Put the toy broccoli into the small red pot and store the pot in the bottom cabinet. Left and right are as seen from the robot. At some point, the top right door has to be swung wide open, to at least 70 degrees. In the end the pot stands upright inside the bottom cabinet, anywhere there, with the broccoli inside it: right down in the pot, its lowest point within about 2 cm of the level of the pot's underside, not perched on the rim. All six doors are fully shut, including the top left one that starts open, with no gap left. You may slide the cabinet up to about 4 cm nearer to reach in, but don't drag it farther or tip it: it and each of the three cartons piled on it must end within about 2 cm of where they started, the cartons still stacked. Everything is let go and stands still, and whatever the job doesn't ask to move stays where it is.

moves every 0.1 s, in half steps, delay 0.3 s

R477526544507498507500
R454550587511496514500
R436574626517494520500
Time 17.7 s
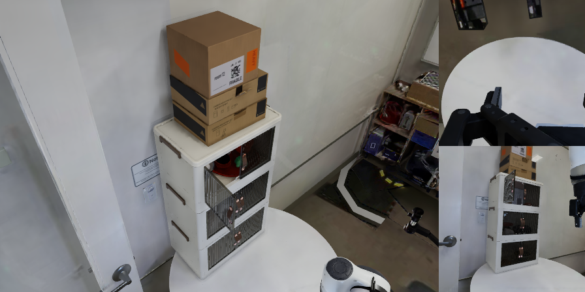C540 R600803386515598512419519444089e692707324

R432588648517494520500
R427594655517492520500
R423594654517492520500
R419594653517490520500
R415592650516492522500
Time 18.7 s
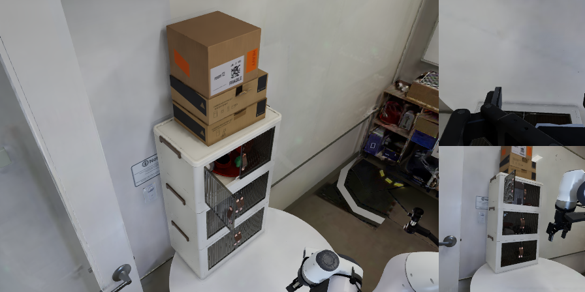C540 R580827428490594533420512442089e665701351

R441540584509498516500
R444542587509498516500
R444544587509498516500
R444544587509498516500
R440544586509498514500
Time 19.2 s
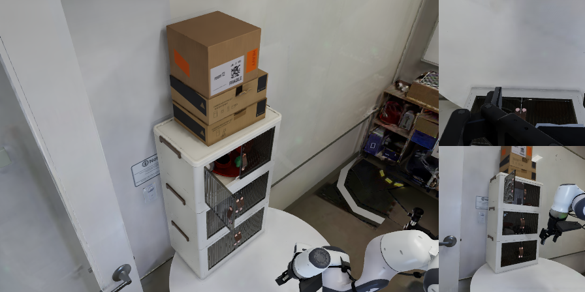C540 R572836441482591538420510441089e656705371

R438544586509496514500
R436544585509496514500
R438544586511496514500
R440544586511496514500
R440544588511496516500
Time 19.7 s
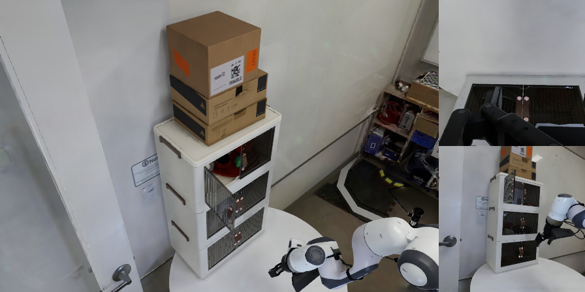C540 R565843455475587543420507440089e650713386

R438544588511496516500
R438542588511496516500
R438544588509494516500
R438542588509494516500
R440542588509494516500
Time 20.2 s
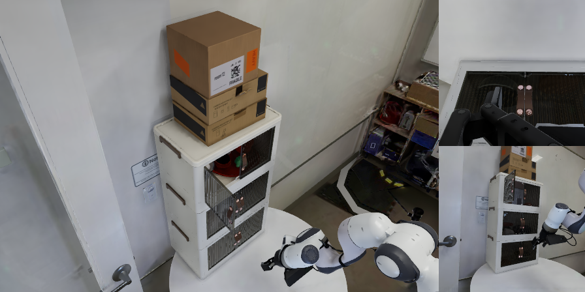C540 R558851468468582548421505439089e642723397

R431556611512494521500
R420568635515494525500
R435554614512496521500
R453540582507500516500
R468520549504500511500
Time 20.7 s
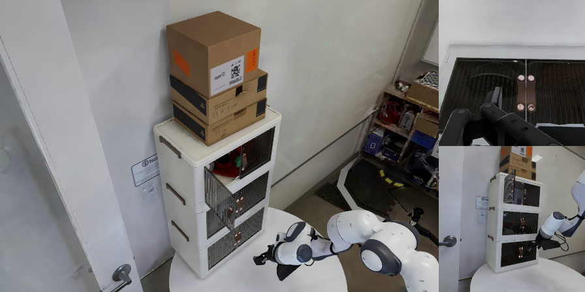C540 R549859482460575552423504436089e639736408

R472498527505500507500
R478484518505500505500
R485482515
R491488513
R498496508
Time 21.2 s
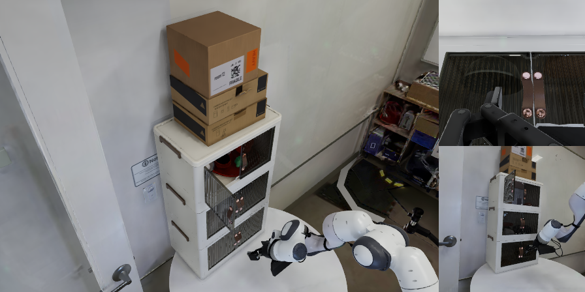C540 R544867493455571554423500436089e640750418

R502502502
R502506500
R502506498
R502504498
hold
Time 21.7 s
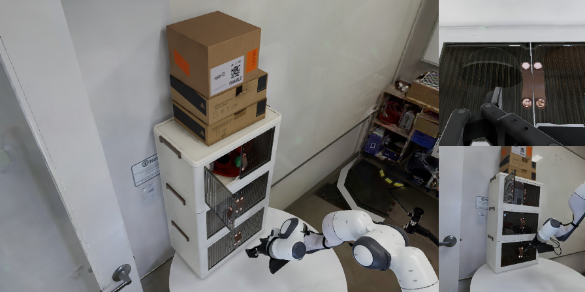C540 R542865495454569555423500436089e639751418

hold
hold
hold
R485518515500500500482
R467536532500500500482
R451554550500498500486
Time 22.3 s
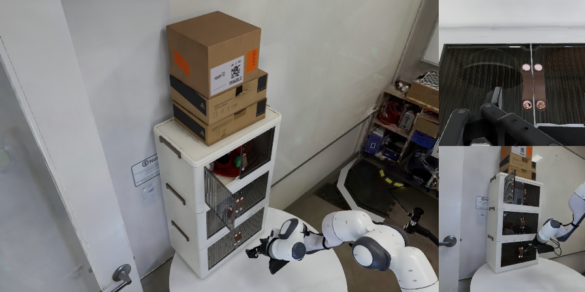C540 R542865494454570555423500436089e639752418

R440568557
R444564548
R449552539498494502500
R459536533497492504500
R463522531497492504500
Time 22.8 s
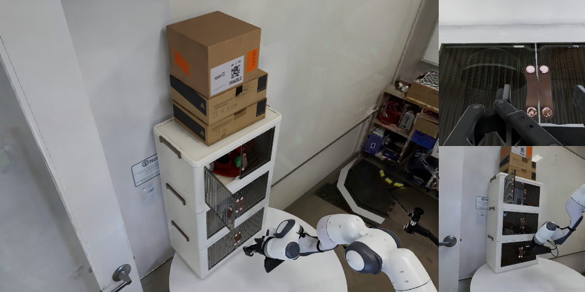C540 R538871500456569557422502438071e635759418

R465512534499492504500
R464508536499494504500
R464506536501494504500
R464506536501494504500
R472504527501494504500
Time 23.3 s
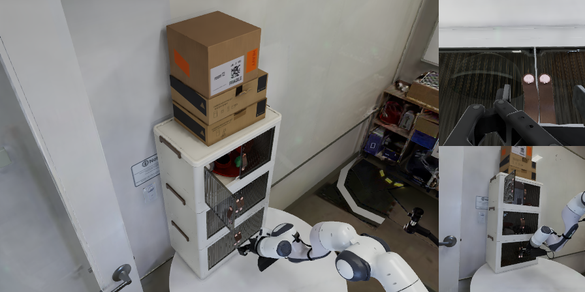C540 R532878506456571556422501437071e631772419

R483502523
R494500519
R500498518
R501496516500500502460
R499496514500500502460
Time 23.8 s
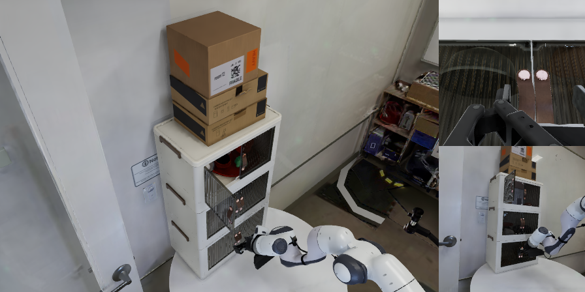C540 R527879508454570555424501436071e630778419

R500498510500498502460
R501500506500498500460
R500502502500498500460
R500502502500500500460
R500502502500500500460
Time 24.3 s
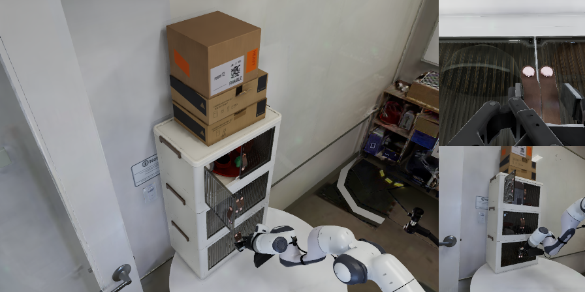C540 R527878510454570555423500436046e631780420

R500502502500500500460
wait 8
R507502493
R513498484
R521494478
R529492469
R534488460
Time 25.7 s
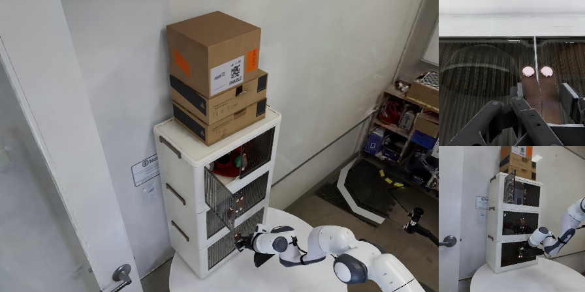C540 R527878510454570555424500435044e631780420

R541486455
R545484450496498497490
R547482446495496495460
R552482441493496495460
R555482438493496495460
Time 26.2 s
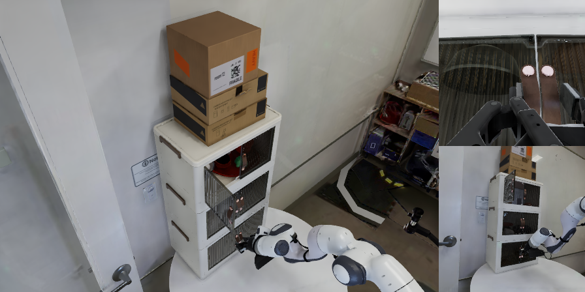C540 R528879509453567557423500437046e630778419

R558482434491496494460
R563482429491496494460
R566480425491496494460
R568480422489496492460
R569480420489496492460
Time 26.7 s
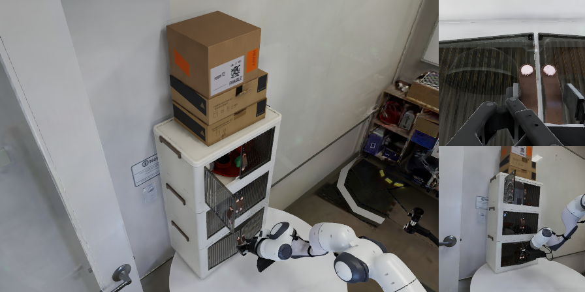C540 R531879506452566558423500437053e631775419

R569484420489496492460
R567482419489496492490
R561484427489494492490
R561490427489494494490
R561492427491494494490
